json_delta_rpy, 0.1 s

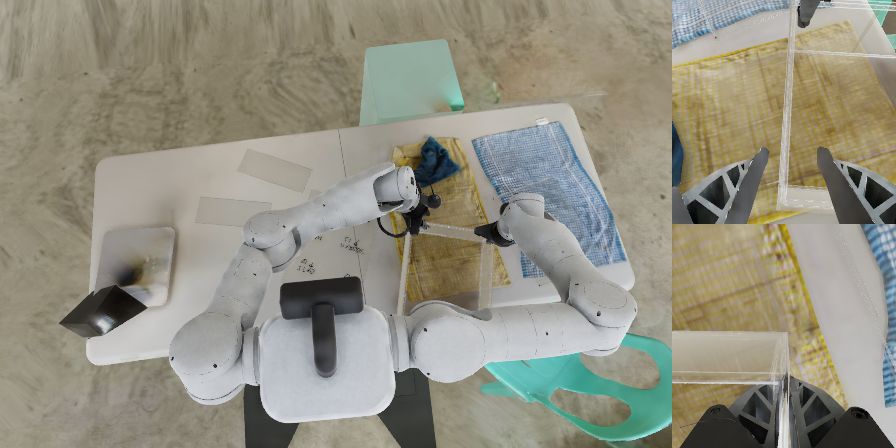R 283 -501 79, 5 -1 -100, -24 -97 0, 3. L 345 -306 149, -8 -49 -87, -98 17 0, 42. Camera -31 -19 1291, 32 -2 -95, -9 -100 -1

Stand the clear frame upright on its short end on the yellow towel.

{"right": {"position": {"x": 0.8, "y": 1.7, "z": -0.1}, "rotation": {"roll": 0.0, "pitch": 0.1, "yaw": 0.6}, "grip": 0.00}, "left": {"grip": 0.50}}
